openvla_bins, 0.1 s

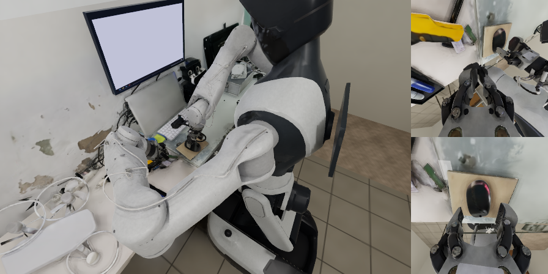R -68 28 920, -18 57 80, 55 -62 56, 76. L -184 80 785, 37 23 90, 54 -84 0, 0. Camera 747, 1 -68 -74

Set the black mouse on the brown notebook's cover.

131 113 120 128 128 128 161 128 128 128 128 128 128 0
